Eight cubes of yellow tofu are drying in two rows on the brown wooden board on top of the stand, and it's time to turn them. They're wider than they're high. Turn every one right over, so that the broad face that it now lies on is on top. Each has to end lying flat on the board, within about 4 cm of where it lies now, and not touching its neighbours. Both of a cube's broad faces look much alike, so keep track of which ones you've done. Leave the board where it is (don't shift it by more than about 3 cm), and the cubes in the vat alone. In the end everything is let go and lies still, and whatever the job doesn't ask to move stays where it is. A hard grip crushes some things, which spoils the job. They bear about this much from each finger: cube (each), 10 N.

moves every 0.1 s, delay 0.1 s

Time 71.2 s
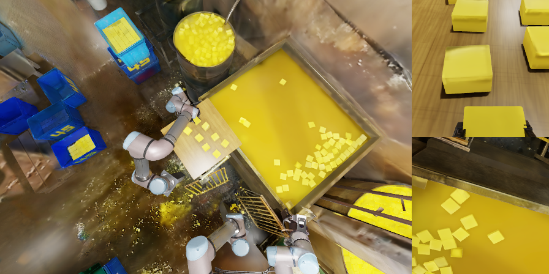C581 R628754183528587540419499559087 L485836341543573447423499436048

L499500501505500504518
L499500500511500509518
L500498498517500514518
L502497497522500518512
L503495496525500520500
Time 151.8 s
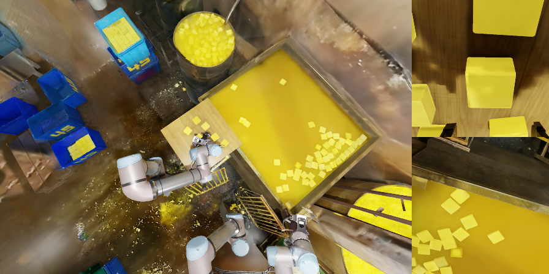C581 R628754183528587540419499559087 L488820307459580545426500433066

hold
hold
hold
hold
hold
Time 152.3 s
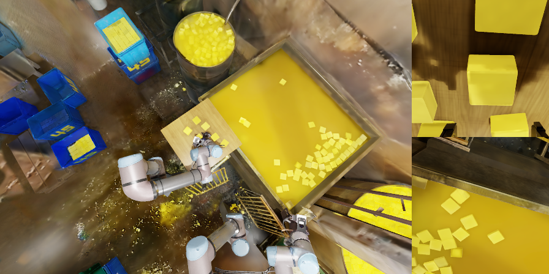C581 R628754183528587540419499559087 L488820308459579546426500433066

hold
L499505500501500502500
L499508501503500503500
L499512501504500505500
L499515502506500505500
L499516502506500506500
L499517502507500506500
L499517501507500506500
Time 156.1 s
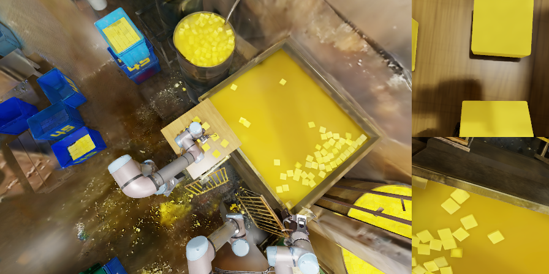C581 R628754183528587540419499559087 L488833306507599490426498433049

L504499501475500476500
L503499501476500476500
L502499501481499481500
L502499501483499483500
L502500501484499484500
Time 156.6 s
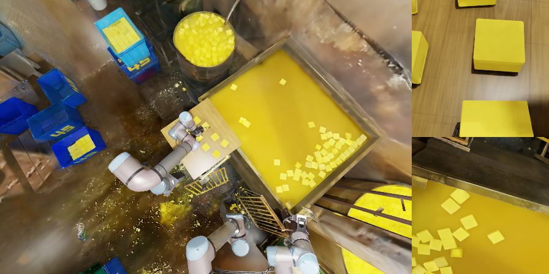C581 R628754183528587540419499559087 L488833306529590467426499433049

L502500501484499485500
L502500501487500488500
L501500501488500489500
L501501501489500489500
L501501501489500489500
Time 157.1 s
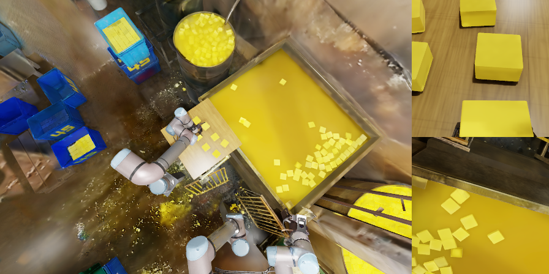C581 R628754183528587540419499559087 L489834306540580454426499433049

L501501501492499492500
L501500502495499494500
L501499502497499497500
L501499502
L501499502
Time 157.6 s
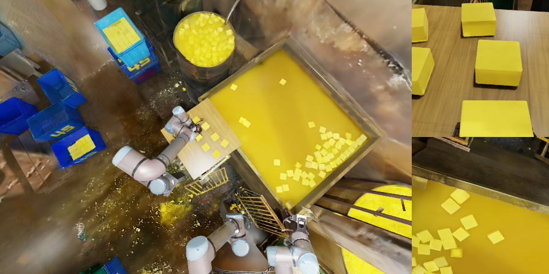C581 R628754183528587540419499559087 L489834305545573449426499433049

L500499502
hold
hold
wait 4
L500500499503500503518
L500501499506500505518
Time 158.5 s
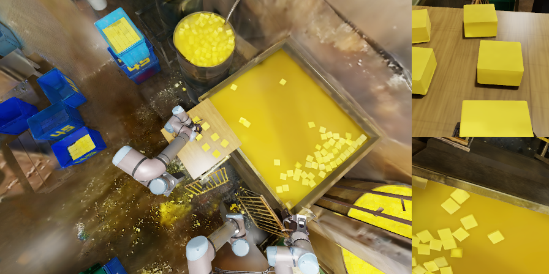C581 R628754183528587540419499559087 L489834306546573449426499433049

L500501500513501511518
L500501500518501516518
L500501500522501519511
L500501501525500522500
L499501501526500522500
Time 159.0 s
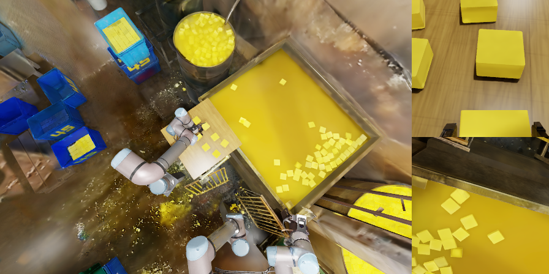C581 R628754183528587540419499559087 L489835306534586462426499433066

L499501501527500523500
L499500502527500523500
L499500502527500523500
L499500502527500523500
L499500502527500523500
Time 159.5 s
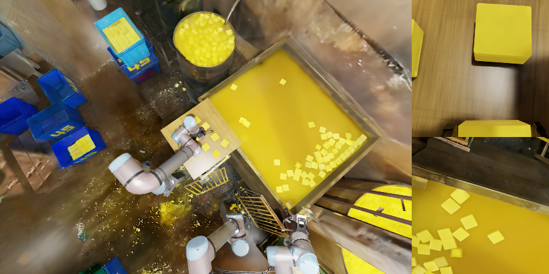C581 R628754183528587540419499559087 L488835306510599487426499433066

L500499502527500523500
L500499502527500523500
L499499501527500523500
L499498501527500523500
L499498501527500523500
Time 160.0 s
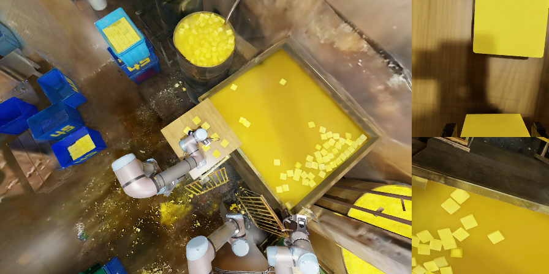C581 R628754183528587540419499559087 L488836307485598515426499433066

L499498501527500523500
L499498501527500523500
L500499501527501524500
L500498501527501524500
L500498501527501524500
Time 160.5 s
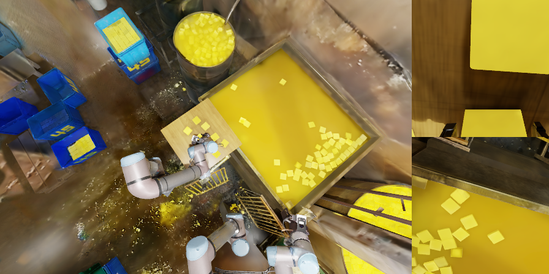C581 R628754183528587540419499559087 L487835307462583540426499432066

L501497501521501518482
L502498501515501513482
L502498500509501507482
L502499500504501503490
L501496499496500496489
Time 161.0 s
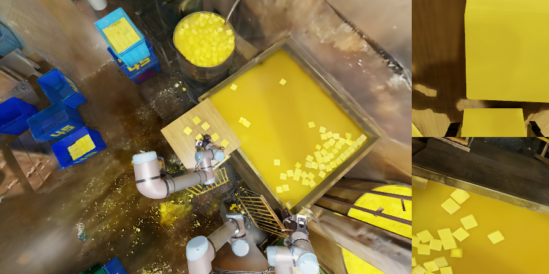C581 R628754183528587540419499559087 L487835307451568554426500433048

L501493499490500490500
L502491499483500485500
L502489499479500480500
L502491498476500478500
L502492498475500477500
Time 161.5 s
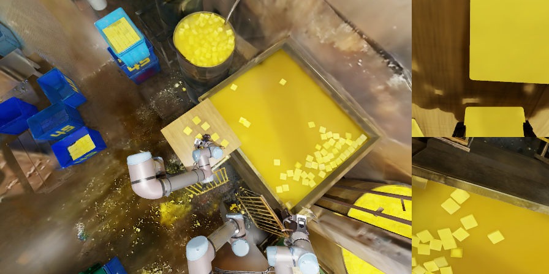C581 R628754183528587540419499559087 L488833307460581543426499432048

L502494498475500476500
L503495498474500476500
L504496498474501475500
L504497499474501475500
L504498499474501475500
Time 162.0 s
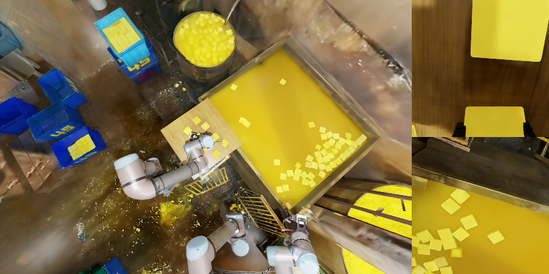C581 R628754183528587540419499559087 L488832306481597518426498432048

L504499499475500475500
L504500499475500475500
L504502499475500475500
L504502499474500475500
L503503499474500475500
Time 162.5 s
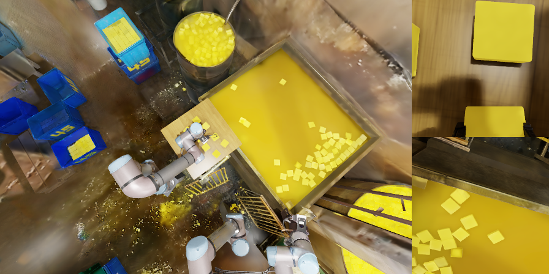C581 R628754183528587540419499559087 L489833305506599491426499433048

L503501500481500481500
L502501500483500482500
L502501500485500484500
L502502500485500485500
L502502500488500488500
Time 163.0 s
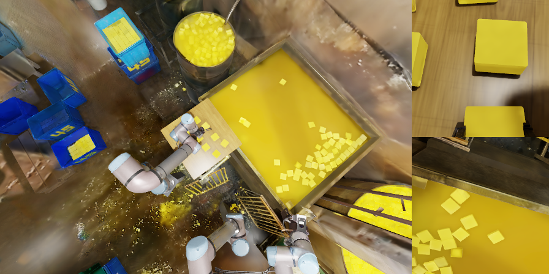C581 R628754183528587540419499559087 L490834305525592471426499433048

L501502500489500489500
L501502500489500490500
L501502500489500490500
L501502500489500490500
L501502500490499490500
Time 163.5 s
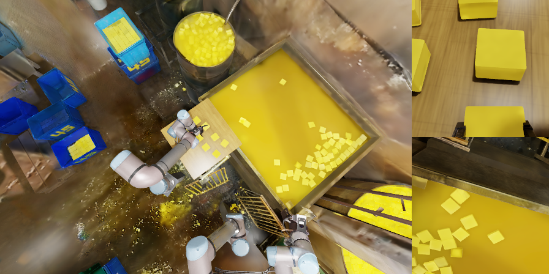C581 R628754183528587540419499559087 L490835305535585460426499433048

L501502500491499490500
L501502500492499491500
L501502500492500492500
L501502500492500492500
L501502500493500493500
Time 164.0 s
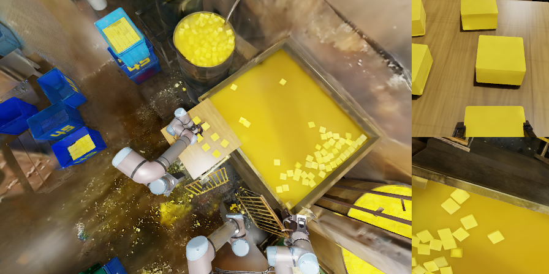C581 R628754183528587540419499559087 L490836305542577453426499433048

L500502500495500495500
L500501501497500496500
hold
hold
hold
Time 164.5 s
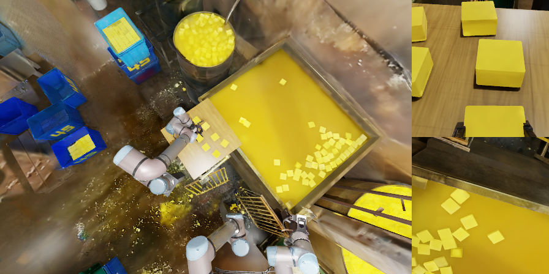C581 R628754183528587540419499559087 L490836304545573449426499433048

hold
hold
hold
L500500501502500502518
L500500501504500504518
L498499502511500509518
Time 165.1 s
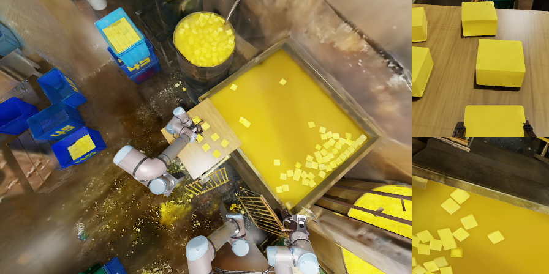C581 R628754183528587540419499559087 L490836305545574450426499433049

L497498504517500514518
L495496506521500518511
L493494508524500520500
L490491512526500522500
L487488516527500522500
